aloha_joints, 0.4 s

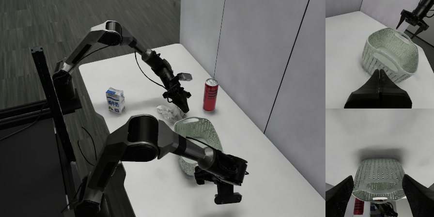R joints -21 116 -76 36 67 61, 376 -326 100, 12 55 -83, -98 19 -1, 79. L joints -17 134 -84 -92 60 107, 424 -10 97, 9 -94 -33, -86 -25 45, 0. Camera 20 -824 912, 26 70 -67, 93 -36 0
[-0.296, 2.338, -1.465, -1.603, 1.050, 1.865, 0.00, -0.368, 2.022, -1.332, 0.635, 1.165, 1.069, 0.79]

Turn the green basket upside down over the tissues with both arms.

[-0.301, 2.348, -1.472, -1.608, 1.054, 1.874, 0.00, -0.368, 2.022, -1.332, 0.635, 1.165, 1.069, 0.80]
